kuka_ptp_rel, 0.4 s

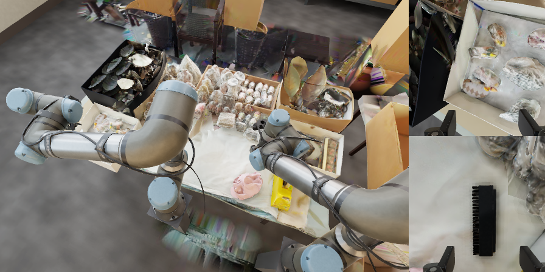R joints -39 -100 -119 -52 91 11, 398 -14 77, 0 0 -100, 65 -76 -1, 72. L joints 13 -82 -110 -73 64 172, 144 792 281, 41 15 -90, -85 -30 -44, 69. Camera -156 59 1067, 47 20 -86, 40 -92 0

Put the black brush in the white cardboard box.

R: PTP_REL {A1 0.02, A2 -2.19, A3 -1.47, A4 3.78, A5 0.09, A6 0.06}
R: GRIP(52.2)
